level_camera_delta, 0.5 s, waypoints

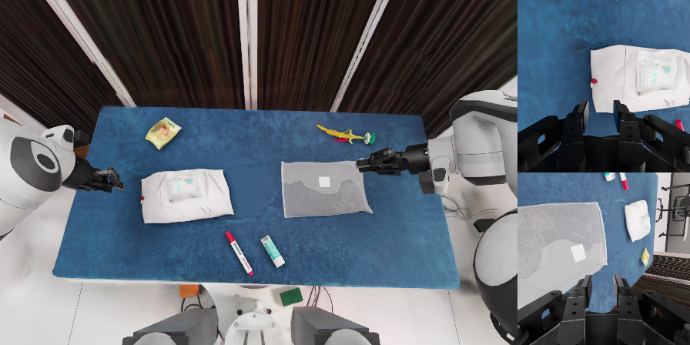R 299 704 296, -81 57 10, -57 -82 7, 26. L -381 706 235, 26 97 3, 96 -26 12, 30. Camera 860, 1 93 36, 100 -1 0

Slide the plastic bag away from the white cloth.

done
